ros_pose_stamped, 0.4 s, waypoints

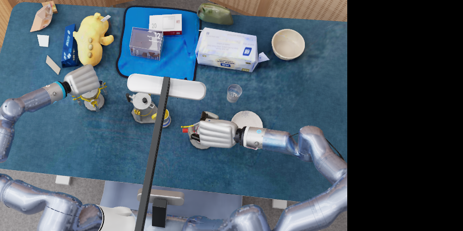R 318 -116 273, 36 7 -93, -21 98 0, 102, tips -21 68 139, -27 163 136, -27 82 75, -44 82 67, -61 88 57. L 452 304 145, -15 -10 -98, 57 -82 0, 14, tips 29 97 108, 58 117 132, 54 83 87, 90 89 99, 80 91 59. Camera -82 -48 1505, 32 3 -95, 11 -99 0
right_pose: {position: {x: 0.3184, y: -0.1164, z: 0.2727}, orientation: {x: -0.103, y: 0.977, z: 0.017, w: 0.186}}
right_gripper: {position: 0.1024}
right_thumb: {thumb_x: -0.0215, thumb_y: 0.0681, thumb_z: 0.1389}
right_index: {index_x: -0.0267, index_y: 0.1628, index_z: 0.1362}
right_middle: {middle_x: -0.0270, middle_y: 0.0817, middle_z: 0.0746}
right_ring: {ring_x: -0.0441, ring_y: 0.0824, ring_z: 0.0675}
right_little: {little_x: -0.0605, little_y: 0.0879, little_z: 0.0567}
left_pose: {position: {x: 0.4520, y: 0.3036, z: 0.1449}, orientation: {x: 0.951, y: 0.295, z: -0.085, w: 0.026}}
left_gripper: {position: 0.0135}
left_thumb: {thumb_x: 0.0286, thumb_y: 0.0968, thumb_z: 0.1080}
left_index: {index_x: 0.0583, index_y: 0.1168, index_z: 0.1318}
left_middle: {middle_x: 0.0542, middle_y: 0.0828, middle_z: 0.0868}
left_ring: {ring_x: 0.0901, ring_y: 0.0891, ring_z: 0.0994}
left_little: {little_x: 0.0803, little_y: 0.0908, little_z: 0.0589}

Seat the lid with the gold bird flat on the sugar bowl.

right_pose: {position: {x: 0.3185, y: -0.1165, z: 0.2725}, orientation: {x: -0.098, y: 0.977, z: 0.015, w: 0.186}}
right_gripper: {position: 0.1042}
right_thumb: {thumb_x: -0.0214, thumb_y: 0.0692, thumb_z: 0.1385}
right_index: {index_x: -0.0270, index_y: 0.1617, index_z: 0.1365}
left_pose: {position: {x: 0.4507, y: 0.3029, z: 0.1489}, orientation: {x: 0.951, y: 0.296, z: -0.085, w: 0.028}}
left_gripper: {position: 0.0326}
left_thumb: {thumb_x: 0.0312, thumb_y: 0.0945, thumb_z: 0.1127}
left_index: {index_x: 0.0585, index_y: 0.1218, index_z: 0.1334}
left_middle: {middle_x: 0.0542, middle_y: 0.0828, middle_z: 0.0867}
